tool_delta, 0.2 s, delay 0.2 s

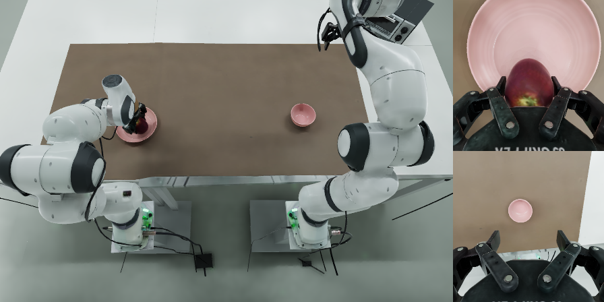R 427 749 731, 3 100 -3, 100 -3 -8, 87. L -387 1116 600, 0 100 1, 42 -1 91, 72. Camera 1156, 2 92 39, 100 -2 0

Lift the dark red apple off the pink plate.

R499476510504495506500 L494505476501499501457
